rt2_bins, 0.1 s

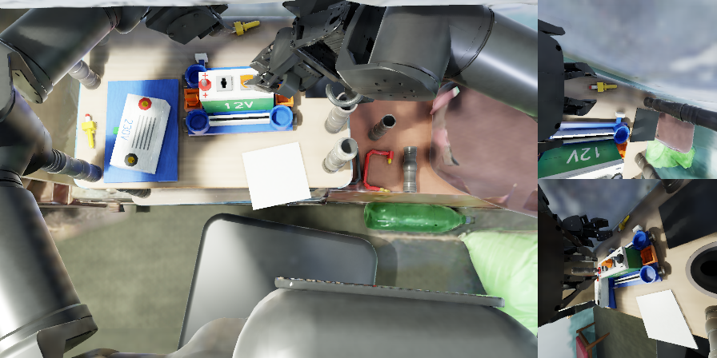R 437 89 169, 9 64 -76, -99 17 2, 26. L 613 173 61, 16 -53 -83, -96 -29 0, 45. Camera 168 55 730, 16 1 -99, 5 -100 0

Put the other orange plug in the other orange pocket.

0 130 127 128 127 127 129 191 128 128 128 128 128 128 144
